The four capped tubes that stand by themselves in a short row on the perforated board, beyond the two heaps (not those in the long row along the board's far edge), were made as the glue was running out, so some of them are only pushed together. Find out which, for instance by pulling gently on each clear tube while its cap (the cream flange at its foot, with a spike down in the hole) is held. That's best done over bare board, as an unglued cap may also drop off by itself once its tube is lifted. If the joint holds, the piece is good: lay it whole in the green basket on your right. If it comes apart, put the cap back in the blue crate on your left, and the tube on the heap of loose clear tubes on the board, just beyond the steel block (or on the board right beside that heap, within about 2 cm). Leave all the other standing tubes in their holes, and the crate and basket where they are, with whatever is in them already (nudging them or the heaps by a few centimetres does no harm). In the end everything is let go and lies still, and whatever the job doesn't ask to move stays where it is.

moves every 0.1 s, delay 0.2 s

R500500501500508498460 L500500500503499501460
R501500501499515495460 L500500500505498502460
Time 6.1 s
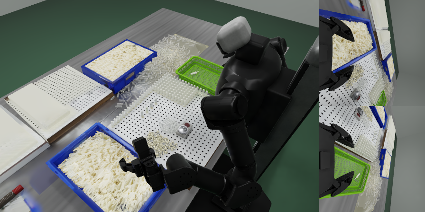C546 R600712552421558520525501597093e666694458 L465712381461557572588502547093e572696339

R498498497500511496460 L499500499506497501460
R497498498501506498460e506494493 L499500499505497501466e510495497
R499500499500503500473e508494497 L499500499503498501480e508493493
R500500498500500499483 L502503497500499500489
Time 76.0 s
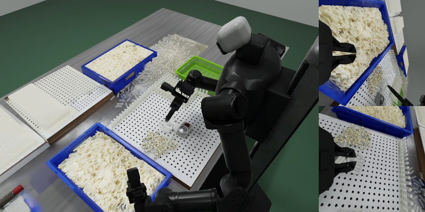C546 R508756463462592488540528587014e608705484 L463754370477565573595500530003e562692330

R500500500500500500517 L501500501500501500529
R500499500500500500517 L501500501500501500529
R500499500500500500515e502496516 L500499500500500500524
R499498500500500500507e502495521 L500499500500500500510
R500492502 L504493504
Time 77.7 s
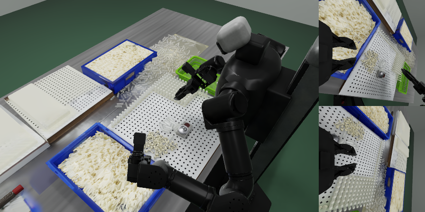C546 R521726484439577516532505595030e629698505 L476729386504576565599504489032e555680318

hold
hold
hold
hold
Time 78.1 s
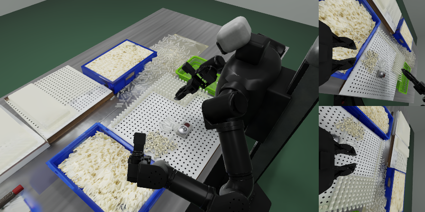C546 R521726484439577516532506595030e629698506 L476729386504576565599504489032e555680318

hold
L501502503e498501501
L504506510499502499500e495503502
L508512520499504497500e491507505
L513516530498507496500e486510508
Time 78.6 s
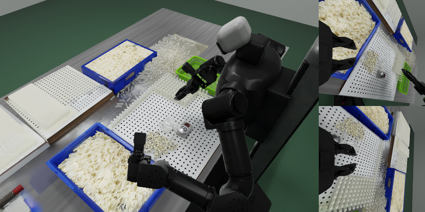C546 R521726484439577516532506595030e629697506 L476729387504576564599504488032e555680318

L518520538497509496500e483512510
L522521545496510497500e481513512
L526521548496511498500e480513513
L529519549495513498500e478513515
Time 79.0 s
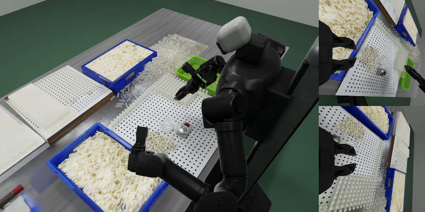C546 R521726484439577516532506595030e629697506 L481737398513579560598499479032e550684321

L531518547494513499500e476512516
L532515545494514501500e476510516
L532513540494514502500e477509515
L531510535495513503500e478507515
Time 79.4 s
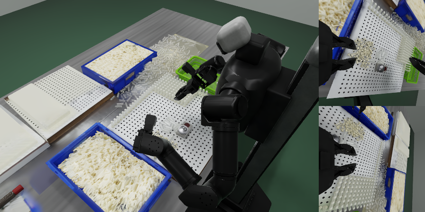C546 R521726484439577516532506595030e629697506 L492745415523584549593496464032e541689327

L530508531495512504500e479505514
L527507525495511505500e480504513
L524505520496510504500e482503512
L521504515496508504500e485502510
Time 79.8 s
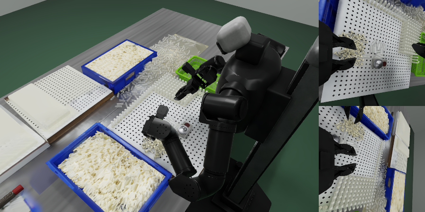C546 R521726484439577516532506595030e629697506 L504749428524590537585498448032e532691333

L516503511497506504500e488501508
L514501508498505502500e491500506
L508501505499503501500e494500503
L503500503e498500502
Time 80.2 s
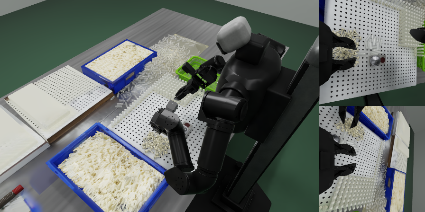C546 R521726484439577516532506595030e629697506 L510751432523592531581499441032e528692336

hold
hold
hold
hold
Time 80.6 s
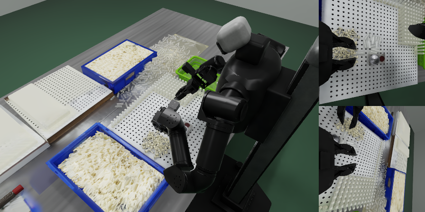C546 R521726484439577516532506595030e629697506 L511751433523593530580500440032e527693338

L503511507e504506506
L510533518e511515517
L515539521e512517520
L512523511e507509511
L503506503
hold
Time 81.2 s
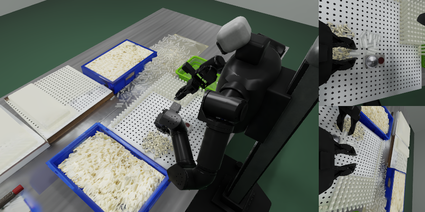C546 R521726484439577516532506595030e629697506 L515761439523593530580500440032e530696342

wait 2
L499502500
L500503500
L500504500
L501504500
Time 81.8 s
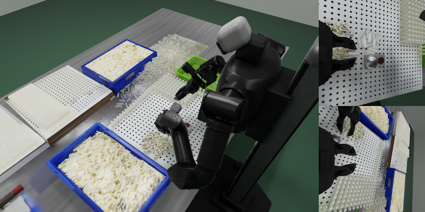C546 R521726484439577516532506595030e629697506 L515762439523593530580500440032e530697343

L501504500
L501504500
L502503499
L502504499
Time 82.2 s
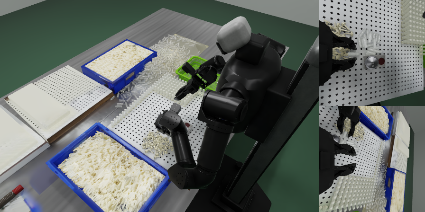C546 R521726484439577516532506595030e629697506 L515763439522593530580500440032e530697343

L502504499
L502505499
L502503499
L502502499
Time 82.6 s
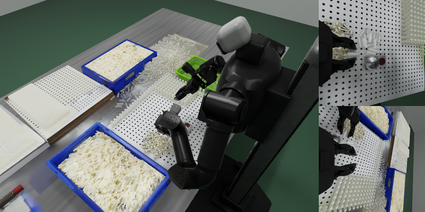C546 R521726484439577516532506595030e629697506 L515765439522593530580500440032e531697343

L502501499
L502501499
L502501500
hold
L501501500500500500475
L500500499500500500475
L500500499500500500482
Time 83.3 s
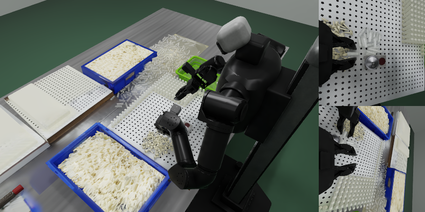C546 R521726484439577516532506595030e629697506 L515765439523593530580500440029e531697343

L500500500500500500495
L500500500500500500495
L500500500500500500494
L500498501
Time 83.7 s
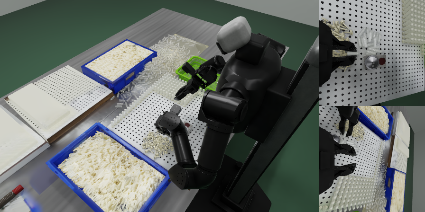C546 R521726484439577516532506595030e629697506 L515765439523593530580500440013e531697343

L500497502
L501497505
L501497508
L501497508
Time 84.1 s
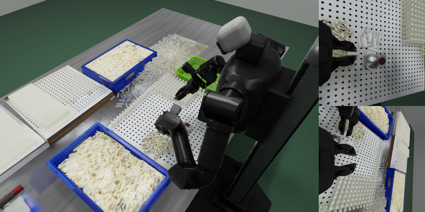C546 R521726484439577516532506595030e629697506 L515765439523593530580500440013e531697343

L500498506
L500499505
L501499505
L500499503
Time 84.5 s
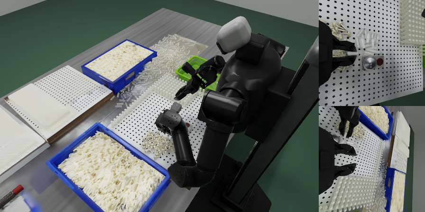C546 R521726484439577516532506595030e629697506 L516764442523593530580500440013e530698345

L500500503
L500500504
L500500505
L500500505
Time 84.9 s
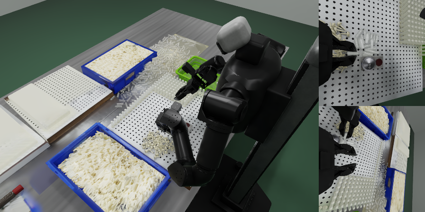C546 R521726484439577516532506595030e629697506 L516764443523593530580500440013e530699346

L500501504
L501501504
L500500504
L500501504
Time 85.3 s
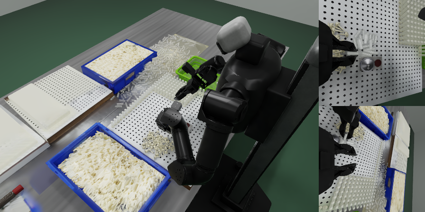C546 R521726484439577515532506595030e629697506 L516764444523593530580500440013e530699348

L500502503
L500502503
L499501502
L499500502
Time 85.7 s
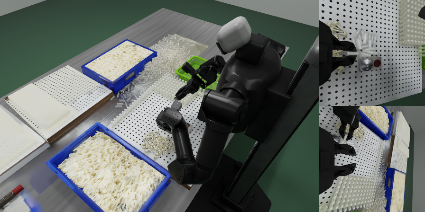C546 R521726484439577515532506595030e629697506 L517765445523593530580499440013e530700349

hold
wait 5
L500500500500500500514
L500500500500500500510
L500499500500500500507
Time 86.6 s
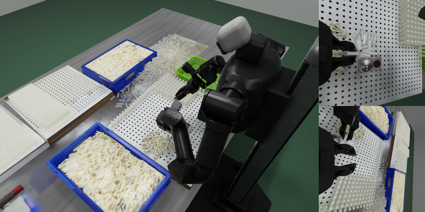C546 R521726484439577515532506595030e629697506 L517765446523593530580500440014e530700349

L500498500
L500493500
L500489500
L495473494
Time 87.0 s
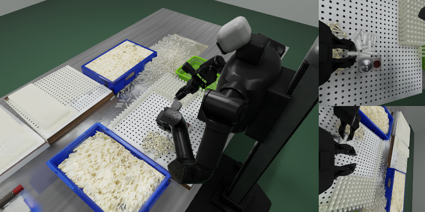C546 R521726484439577515532506595030e629697506 L517764446523593530580500440021e529700349

L490460487
L483449484
L482446482
L483446483e467474484
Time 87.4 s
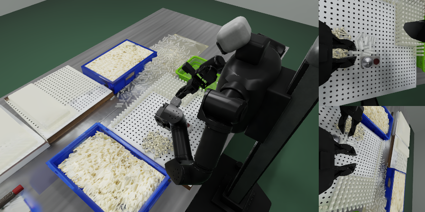C546 R521726484439577515532506595030e629697506 L514751441524593529580498440021e524696346

L484449484e464470485
L488469490
L494489498
hold
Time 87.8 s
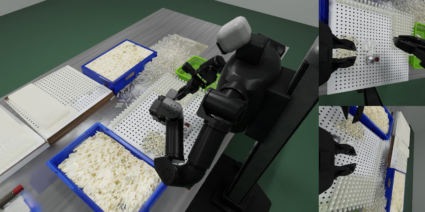C546 R521726484439577515532506595030e629697506 L509734436523593530580499440021e516689341

hold
hold
hold
hold
